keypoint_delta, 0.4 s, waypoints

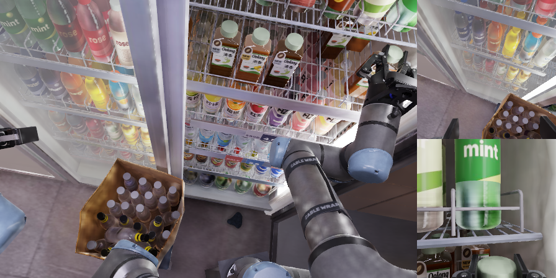R 492 512 467, 38 -8 92, 93 1 -38, 41. L -342 555 233, -9 87 48, 98 -1 21, 88. Camera 695, 9 91 40, 100 -9 0

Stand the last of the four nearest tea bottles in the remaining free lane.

R496484473536484482462484512 L500500500504500501496500499
